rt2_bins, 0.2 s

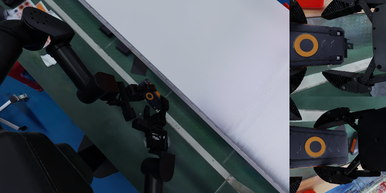R 382 -31 145, 60 62 -50, 73 -18 66, 105. L 389 9 146, 58 -42 -70, -69 20 -69, 85. Camera 278 -67 944, 10 10 -99, 70 -71 0

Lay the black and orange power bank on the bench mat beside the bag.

0 130 130 127 128 128 128 0 127 128 128 124 135 127 151
